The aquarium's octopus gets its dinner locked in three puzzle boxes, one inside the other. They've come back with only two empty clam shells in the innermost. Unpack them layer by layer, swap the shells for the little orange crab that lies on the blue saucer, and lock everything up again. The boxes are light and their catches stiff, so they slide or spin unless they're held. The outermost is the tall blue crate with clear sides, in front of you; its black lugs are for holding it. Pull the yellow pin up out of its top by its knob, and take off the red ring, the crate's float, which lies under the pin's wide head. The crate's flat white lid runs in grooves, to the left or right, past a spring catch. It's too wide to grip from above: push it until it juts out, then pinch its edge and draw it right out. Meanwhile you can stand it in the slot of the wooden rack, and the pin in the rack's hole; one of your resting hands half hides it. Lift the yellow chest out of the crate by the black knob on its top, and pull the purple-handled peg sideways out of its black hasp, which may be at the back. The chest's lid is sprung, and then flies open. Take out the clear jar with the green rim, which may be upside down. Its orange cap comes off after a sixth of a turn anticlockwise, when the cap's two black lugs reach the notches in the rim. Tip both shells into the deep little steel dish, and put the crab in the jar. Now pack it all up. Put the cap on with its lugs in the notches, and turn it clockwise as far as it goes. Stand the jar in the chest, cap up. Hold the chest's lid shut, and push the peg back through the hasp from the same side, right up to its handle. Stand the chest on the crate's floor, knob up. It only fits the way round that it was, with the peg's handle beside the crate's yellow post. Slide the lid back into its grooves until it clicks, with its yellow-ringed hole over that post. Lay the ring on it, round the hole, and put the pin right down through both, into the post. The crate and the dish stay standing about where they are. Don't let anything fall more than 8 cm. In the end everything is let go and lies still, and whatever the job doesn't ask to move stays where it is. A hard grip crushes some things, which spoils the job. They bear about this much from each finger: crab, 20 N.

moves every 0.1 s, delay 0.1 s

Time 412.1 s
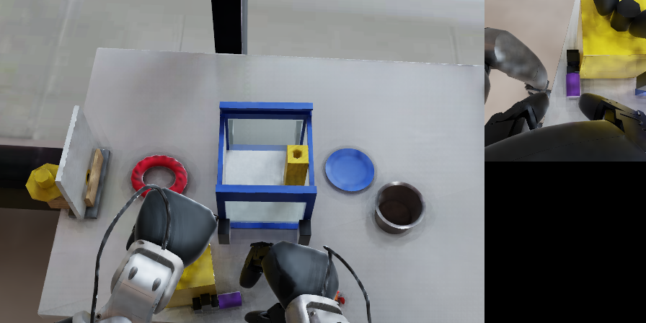C562 R500681296442581490483501599031e555650265 L480670306482598510557502582019e437645265

R496501503 L499503498
R499500502 L499503498
L500502498
L500502498
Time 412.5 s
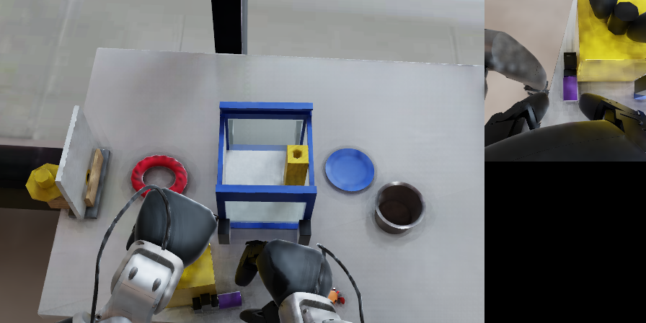C562 R499681297443581490484501599031e554651266 L480670306482598511557502582019e437645265

L499502498
L500502498
L500502498
L499502499
L500502499
hold
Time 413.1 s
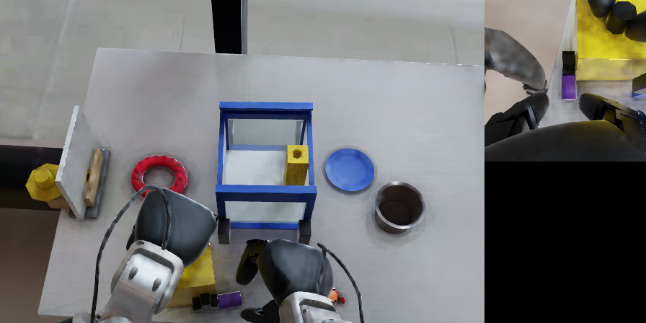C562 R500681297443582491484500599031e553651266 L480670306482598511557502582019e437645265

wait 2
R498503501
R497505503
R494510503
R491513502501499500500
R490515500
R491516499
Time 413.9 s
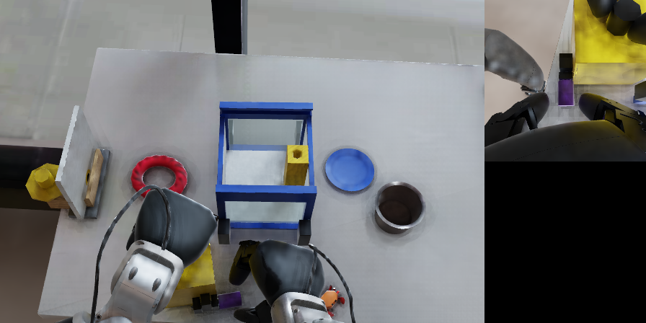C562 R497684298443582490483500599031e552651266 L480670306482598511557502582019e437645265

R495511499500500500467
R498506499499500499467
R500502499500500500479
R501502499499501499486
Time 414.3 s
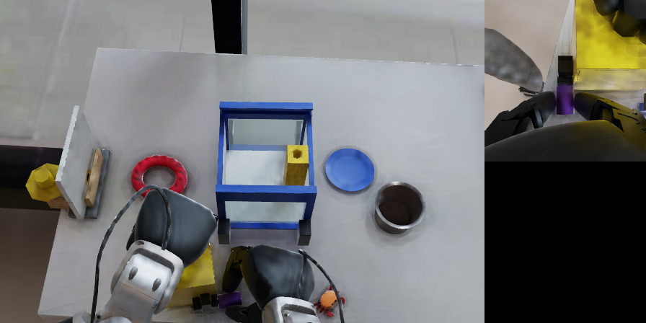C562 R495687298443582490482499598018e550652266 L480670306482598511557502582019e437645265

R501502499500501500486
R501502499499501500486
R506501501499499500490
R511501502499498500490
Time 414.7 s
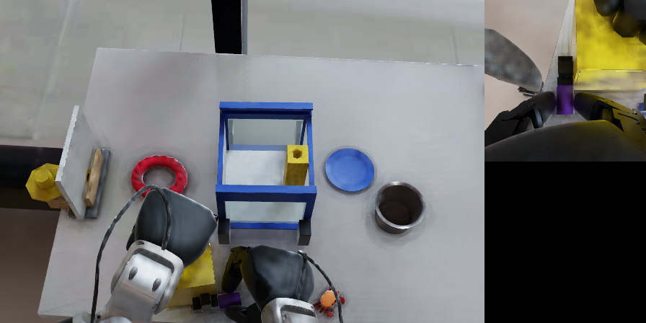C562 R495687298443581491482499598018e550652266 L480670306482598511557502582019e437645265

R510500502
R509500502
R509500502
R510500502
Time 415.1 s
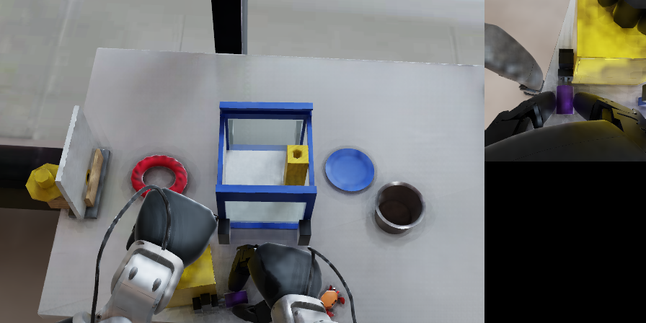C562 R497687298442581489480499598018e553651266 L480670306482598511557502582019e437645265

R511500502
R511500502500500499490
R509500501
R504500501
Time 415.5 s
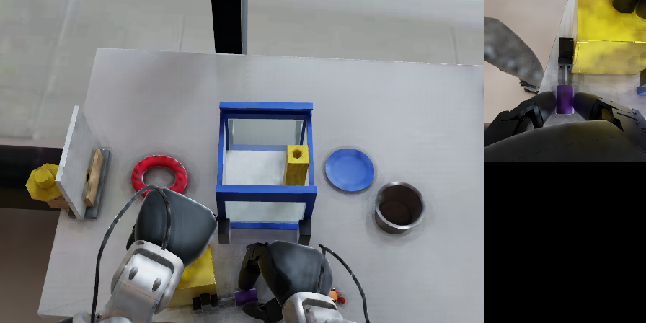C562 R501687299443582489480499598017e556650266 L480670306482598511557502582019e437645265

hold
hold
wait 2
R512498501
R525497504
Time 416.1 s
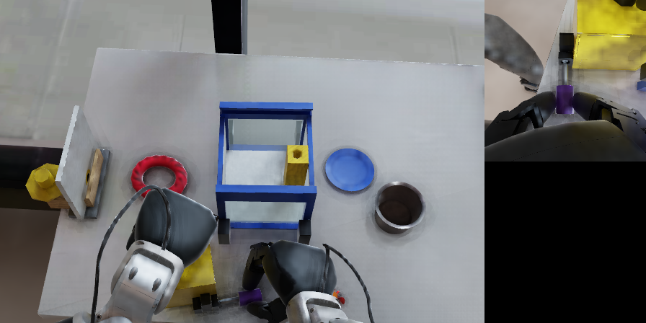C562 R503688299444582489480500598017e558649265 L480670306482598511557502582019e437645265

R522491502
R509484499
R504481497 L500501499499500501537
R508481497 L500501499499500501537
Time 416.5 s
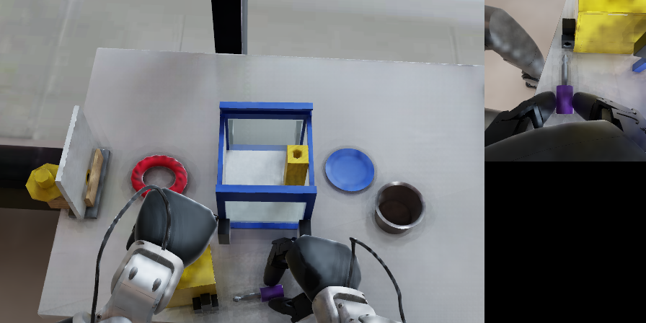C562 R509685300443582489480499598017e564645264 L480671306482598511557502582020e437645265

R519487495 L500501499499500501528
R528493492 L500499501500500500518
R534498492500501501490 L500499501500500500513
R533498493 L500500501500500500511
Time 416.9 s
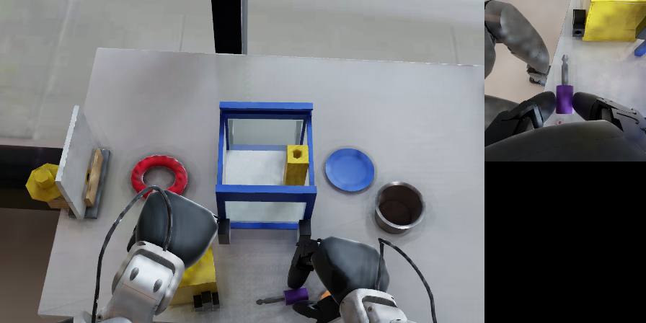C562 R519682297445582489481501598017e571640259 L480671306481598509558504582039e437645265

R531499495 L499500501500500500509
R533500499 L499500501500500500508
R536501502 L499500501500500500508
R536501503 L499500501500500500507
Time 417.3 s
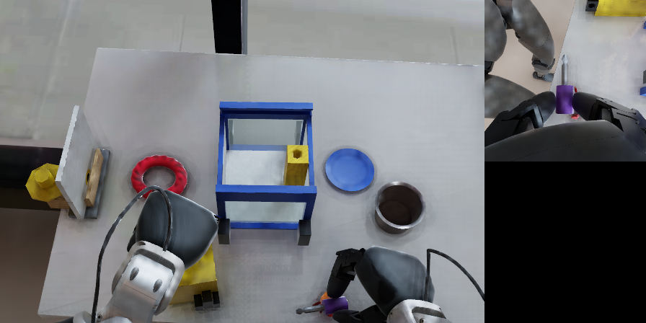C562 R530682295444582489481501598017e577633253 L480671306481598509558504581041e437645265

R536502503501501501490 L496490504500500500507
R538502504 L493481507500499500507
R538502504 L492475508501499499507
R538502507 L491465510503499498506
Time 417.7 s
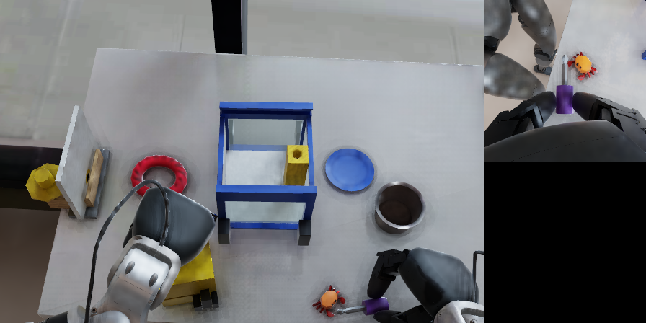C562 R543684296443581489481500598017e580626249 L479669306479598506558507581043e436643266

R539503508500502500490 L490458510504500498506
R530502507 L494466509504500498505
R526503510 L495469506504500498505
R523505514 L494469504503500498505
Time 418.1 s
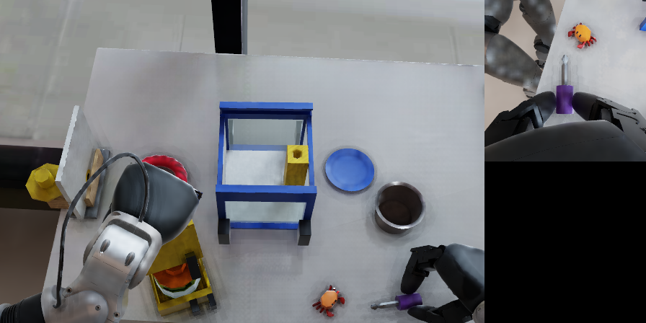C562 R553685298442581488481500598017e581625249 L475659308479598506558508581044e433637267

R520507513 L490472504506505495500
R514509507 L489479504509510492500
R510511503 L487483504512514490500
R507512501 L487481505514517488500
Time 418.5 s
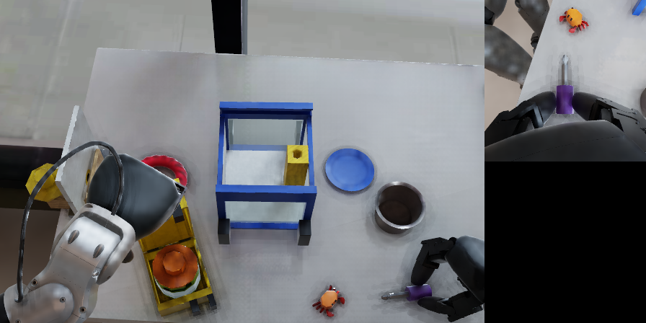C562 R557688301441580489482500598017e580629251 L470655307483598509563504577045e428632263

R507507501 L486479506514518487500
R508506498 L486477507515519487500
R508506496498502498531 L487477507515519487500
R507505496498502498531 L486478506515519487500
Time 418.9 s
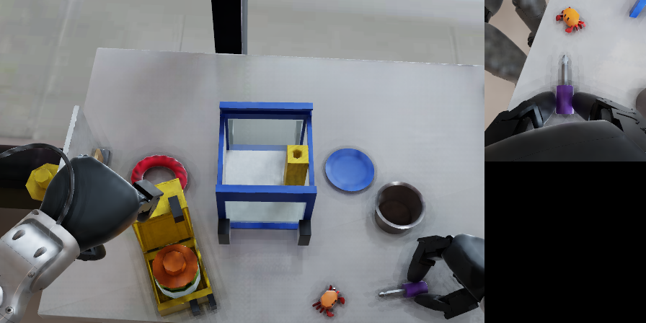C562 R556689303440580491481497598017e579630251 L464652307499598521577487562045e422625252

R507505496498502497523 L485478506515518487500
R506501499499501498515 L483479505514518488500
R505500500500501498510 L482480505513517488500
R505500500500501499508 L481483504512517490500
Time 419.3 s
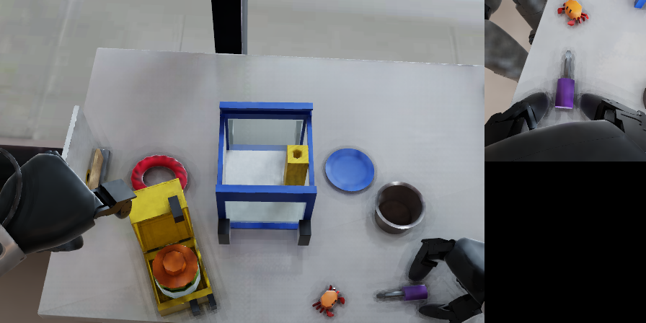C562 R557690302441580490482499598033e579631251 L458649307519593531585468542045e421621249

R504501500500501499507 L484485503511513492500
R503501500500501499506 L486489502509510494500
R505487500500500499505 L492491502506506496500
R509474501500500499505 L496491503504502497500
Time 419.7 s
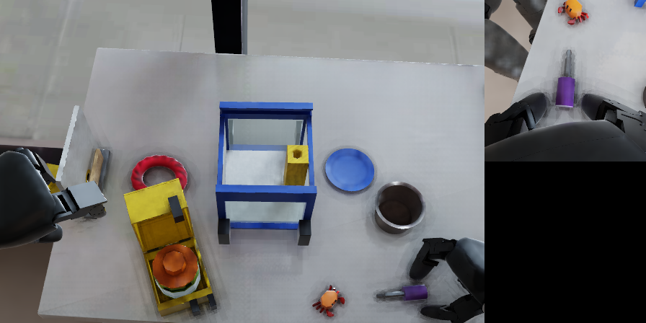C562 R559690302443581490483500598036e579629251 L453647308533588536587458525045e421622251

R500465502503496500506 L499492503503500499500
R487463504506493501506 L499491504503500499500
R475466502508489499512 L499491504504500499500
R467468502510486497512 L499491504504499499500
